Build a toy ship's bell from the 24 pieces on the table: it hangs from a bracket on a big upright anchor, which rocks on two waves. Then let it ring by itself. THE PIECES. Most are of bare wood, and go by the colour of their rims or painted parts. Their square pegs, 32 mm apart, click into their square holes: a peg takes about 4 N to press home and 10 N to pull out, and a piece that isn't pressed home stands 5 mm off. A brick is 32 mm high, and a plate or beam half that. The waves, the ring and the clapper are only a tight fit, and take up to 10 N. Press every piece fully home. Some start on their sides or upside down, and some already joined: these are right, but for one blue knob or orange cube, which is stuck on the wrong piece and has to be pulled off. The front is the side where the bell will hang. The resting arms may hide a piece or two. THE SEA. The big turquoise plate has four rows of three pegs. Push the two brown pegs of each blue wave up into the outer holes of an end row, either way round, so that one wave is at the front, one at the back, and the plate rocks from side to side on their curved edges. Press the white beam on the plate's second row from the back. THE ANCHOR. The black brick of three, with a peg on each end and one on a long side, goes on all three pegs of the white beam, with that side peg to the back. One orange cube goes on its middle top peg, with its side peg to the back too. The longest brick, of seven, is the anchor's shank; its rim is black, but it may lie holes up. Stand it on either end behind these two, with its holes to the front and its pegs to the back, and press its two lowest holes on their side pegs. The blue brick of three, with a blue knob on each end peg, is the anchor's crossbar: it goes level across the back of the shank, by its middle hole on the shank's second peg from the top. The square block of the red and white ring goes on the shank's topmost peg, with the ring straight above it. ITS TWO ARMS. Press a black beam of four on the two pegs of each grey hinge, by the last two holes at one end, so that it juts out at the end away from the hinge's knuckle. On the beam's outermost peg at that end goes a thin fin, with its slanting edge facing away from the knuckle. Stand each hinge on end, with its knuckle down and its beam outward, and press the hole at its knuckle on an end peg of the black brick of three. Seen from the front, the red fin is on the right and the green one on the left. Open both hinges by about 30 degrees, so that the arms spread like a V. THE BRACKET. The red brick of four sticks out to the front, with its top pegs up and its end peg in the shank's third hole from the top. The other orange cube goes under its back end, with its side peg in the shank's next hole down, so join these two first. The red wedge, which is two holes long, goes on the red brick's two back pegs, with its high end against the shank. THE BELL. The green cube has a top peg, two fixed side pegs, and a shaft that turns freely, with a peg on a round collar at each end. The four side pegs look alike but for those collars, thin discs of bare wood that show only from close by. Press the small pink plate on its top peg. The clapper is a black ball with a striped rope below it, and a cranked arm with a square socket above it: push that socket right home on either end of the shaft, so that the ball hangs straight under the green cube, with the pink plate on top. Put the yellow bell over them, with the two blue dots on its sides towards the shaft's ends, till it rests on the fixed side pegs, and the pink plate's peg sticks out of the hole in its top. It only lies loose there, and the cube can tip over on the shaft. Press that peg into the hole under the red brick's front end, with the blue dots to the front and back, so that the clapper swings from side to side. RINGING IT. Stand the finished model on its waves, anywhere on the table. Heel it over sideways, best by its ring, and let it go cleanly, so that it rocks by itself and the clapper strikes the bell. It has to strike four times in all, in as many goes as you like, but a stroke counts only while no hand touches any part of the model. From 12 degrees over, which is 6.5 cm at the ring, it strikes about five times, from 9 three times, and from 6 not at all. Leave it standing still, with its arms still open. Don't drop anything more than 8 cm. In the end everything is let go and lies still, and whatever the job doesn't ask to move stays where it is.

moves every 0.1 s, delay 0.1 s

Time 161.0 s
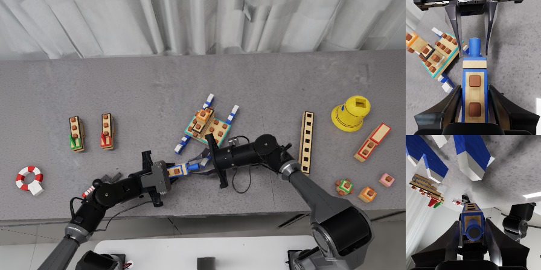C565 R485699319413549494529539413034 L475704317563562547522543413031

hold
R512493500
R524487501
R532482500
R534481499
R527485498
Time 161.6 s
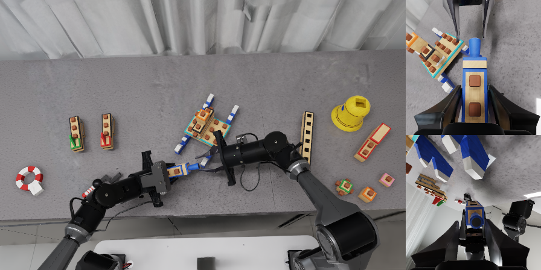C565 R492695320413549494528540413034 L475704317564562547522543413031

R520489498
R512494499 L496492506496494500490
R506497499 L492485511492488500490
R504498500 L489482517490483500490
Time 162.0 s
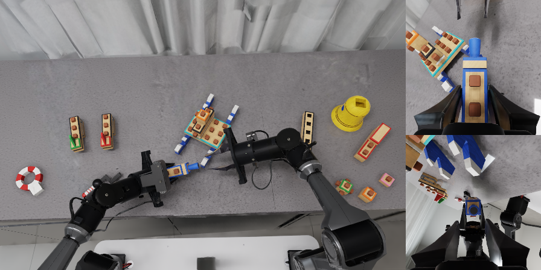C565 R498692320413549494529540413034 L474703317562563547526540412031

R505497500 L487484519489481500490
R505497500 L486490520489481500490
R503498500 L485495522489480500490
R502499500 L485499524489480501490
